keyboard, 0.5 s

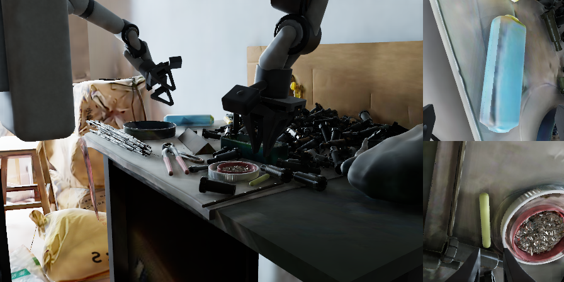R 84 151 668, -11 99 9, -80 -15 58, 17. L -127 122 1300, 64 67 -38, 15 -59 -79, 89. Camera 210, 0 20 98, 100 0 0

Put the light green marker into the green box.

R> a1 f12 s1
